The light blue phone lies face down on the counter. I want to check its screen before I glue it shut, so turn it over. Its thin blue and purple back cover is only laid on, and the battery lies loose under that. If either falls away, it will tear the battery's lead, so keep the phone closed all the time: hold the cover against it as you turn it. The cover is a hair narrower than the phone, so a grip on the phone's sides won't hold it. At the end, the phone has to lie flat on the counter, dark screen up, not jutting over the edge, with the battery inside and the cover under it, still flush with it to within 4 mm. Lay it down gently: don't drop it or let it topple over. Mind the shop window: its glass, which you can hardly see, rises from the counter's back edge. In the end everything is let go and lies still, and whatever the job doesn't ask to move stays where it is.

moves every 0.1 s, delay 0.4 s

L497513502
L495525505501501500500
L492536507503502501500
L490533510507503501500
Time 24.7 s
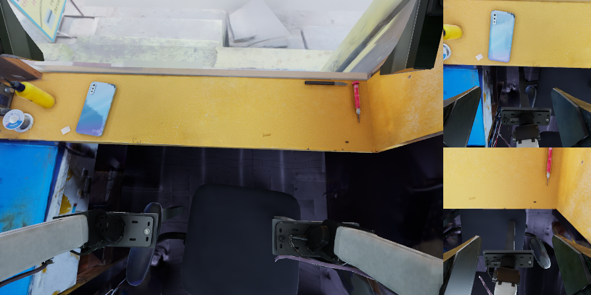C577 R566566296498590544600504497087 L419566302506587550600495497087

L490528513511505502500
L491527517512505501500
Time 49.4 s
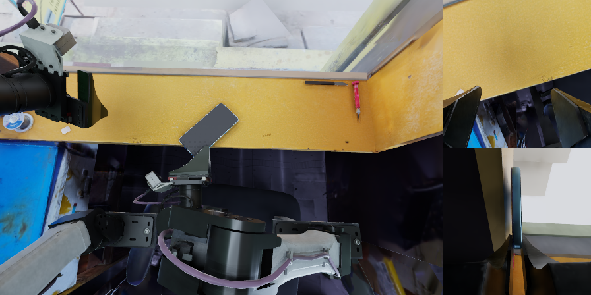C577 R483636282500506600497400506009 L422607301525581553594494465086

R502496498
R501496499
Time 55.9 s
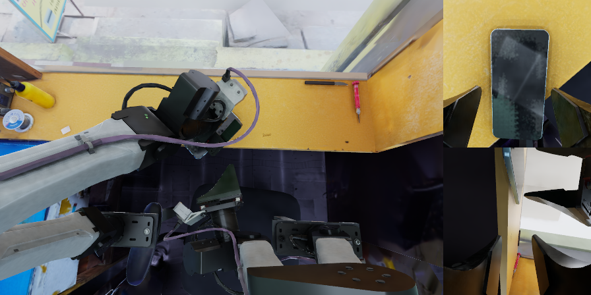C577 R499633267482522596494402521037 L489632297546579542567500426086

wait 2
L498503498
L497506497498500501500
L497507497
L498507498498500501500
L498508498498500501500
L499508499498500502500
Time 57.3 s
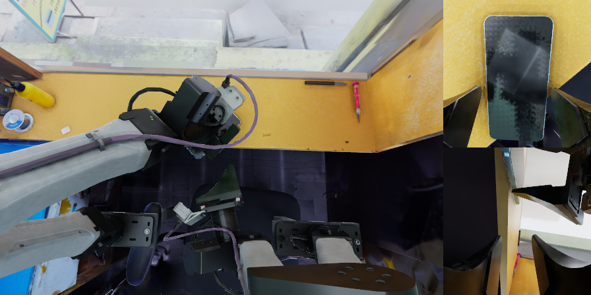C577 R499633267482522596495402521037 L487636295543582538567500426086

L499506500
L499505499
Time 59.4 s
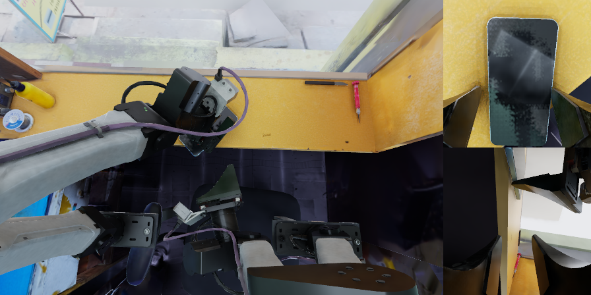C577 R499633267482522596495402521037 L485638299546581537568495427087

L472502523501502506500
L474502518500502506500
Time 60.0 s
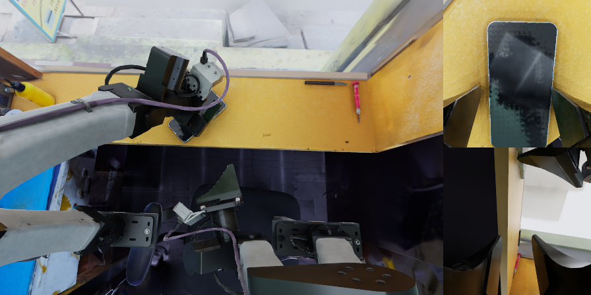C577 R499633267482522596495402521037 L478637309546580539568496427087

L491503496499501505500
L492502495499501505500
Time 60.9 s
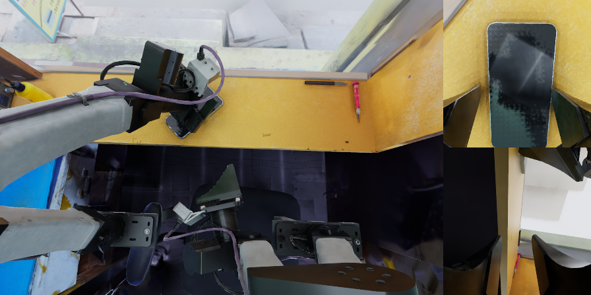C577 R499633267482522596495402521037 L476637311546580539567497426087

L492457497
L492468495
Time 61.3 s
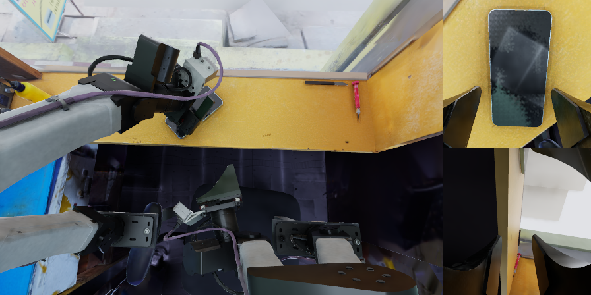C577 R499633267482522596495402521037 L474630308543582537568498427087

L494482500
L496481502503501500500
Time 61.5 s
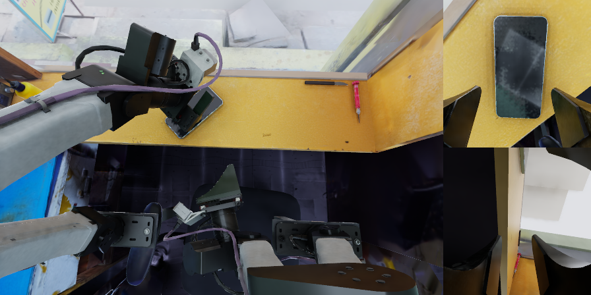C577 R499633267482522596495402521037 L474626308543582538568498426087

L496480503504501500500
L496480504504501500500
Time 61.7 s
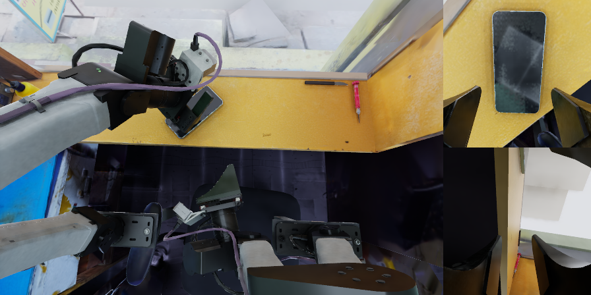C577 R499633267482522596495402521037 L473625307542583536568498426087

L497482504504501499500
L497490503
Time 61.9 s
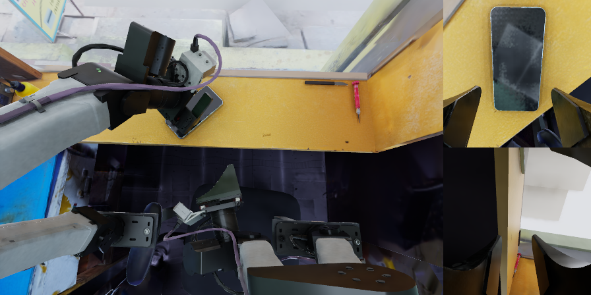C577 R499633267482522596495402521037 L473626306542584535568497426087

L498498500
L499502499
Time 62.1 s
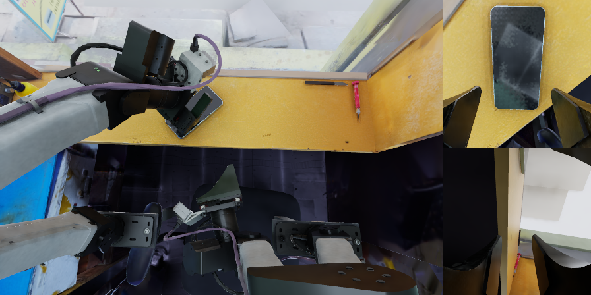C577 R499633267482522596495402521037 L472624306542584536567498426087

hold
hold
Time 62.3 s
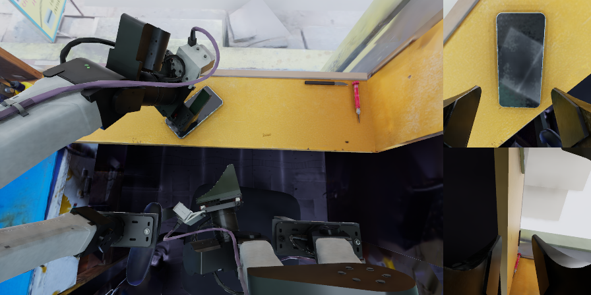C577 R499633267482522596495402521037 L472621308543582538567500426087

hold
hold
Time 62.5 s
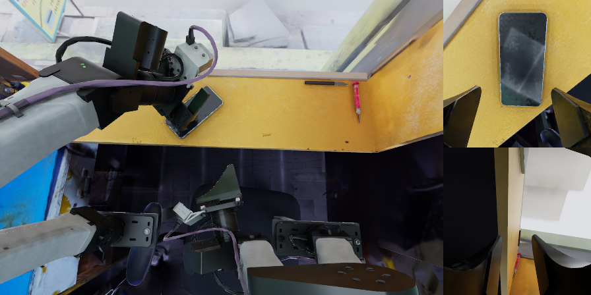C577 R499633267482522596495402521037 L472620307542582538567500426087

hold
hold
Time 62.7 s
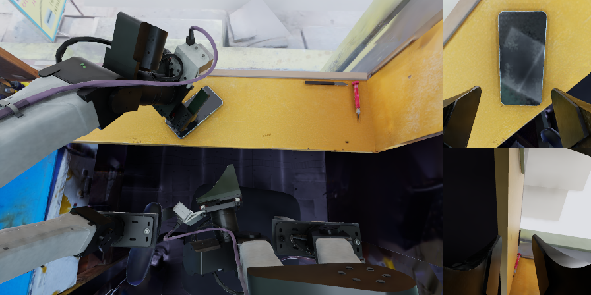C577 R499633267482522596495402521037 L472620307542582538567500426087

hold
hold
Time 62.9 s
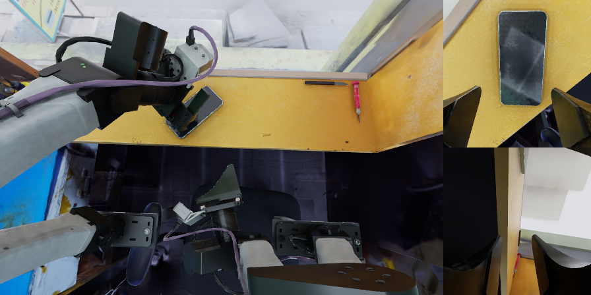C577 R499633267482522596495402521037 L472620307542582538567500426087

hold
hold
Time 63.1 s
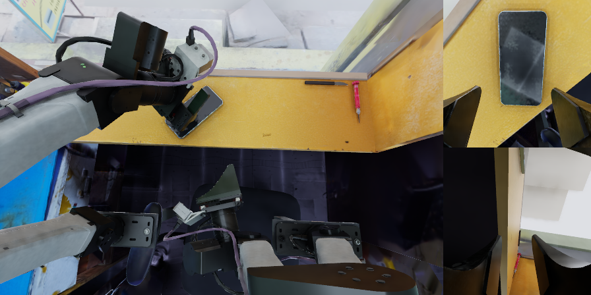C577 R499633267482522596495402521037 L472620307542582538567500426087

hold
hold
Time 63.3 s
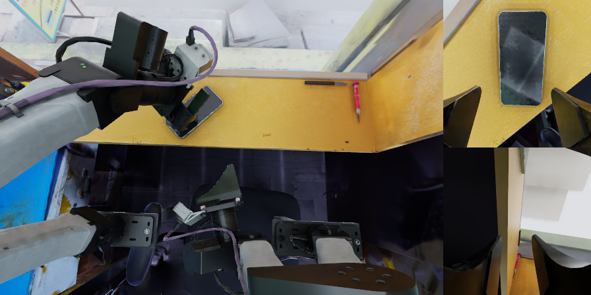C577 R499633267482522596495402521037 L472620307542582538567500426087

hold
hold
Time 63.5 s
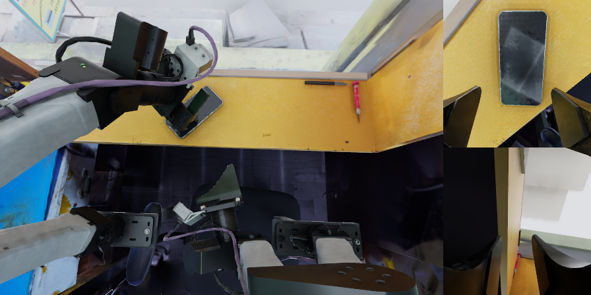C577 R499633267482522596495402521037 L471620307542582538567500426087

done
